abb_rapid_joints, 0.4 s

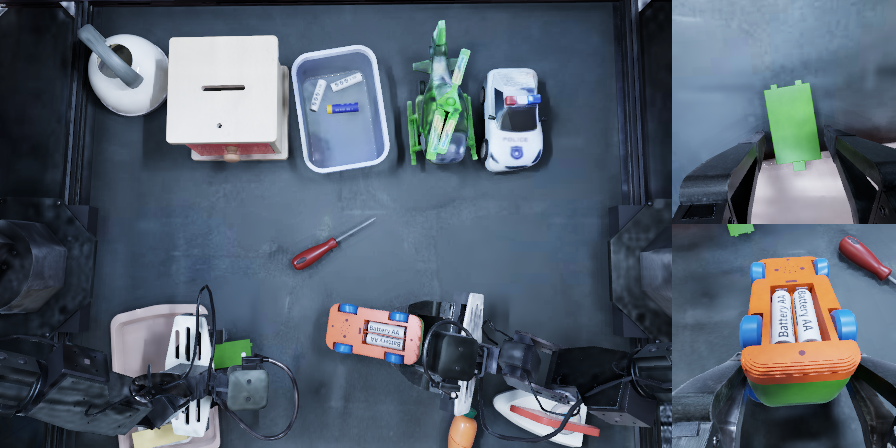R joints 29 12 53 55 -39 -25, -91 -72 47, 14 82 -56, 99 -17 0, 60. L joints -30 7 43 19 34 -46, -128 182 14, 9 -20 -98, -100 1 -9, 47. Camera -11 -10 749, 11 4 -99, 1 -100 -4
T_ROB_R: MoveAbsJ [28.6,11.7,52.5,54.8,-39.3,-24.7], vmax, fine, tool0;
T_ROB_R: g_MoveTo 59.7;
T_ROB_L: MoveAbsJ [-30.0,7.4,42.9,19.5,34.0,-46.2], vmax, fine, tool0;
T_ROB_L: g_MoveTo 47.2;

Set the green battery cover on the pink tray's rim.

T_ROB_R: g_MoveTo 18.8;
T_ROB_L: MoveAbsJ [-29.5,2.6,41.9,16.6,38.8,-42.7], vmax, fine, tool0;
T_ROB_L: g_MoveTo 47.6;
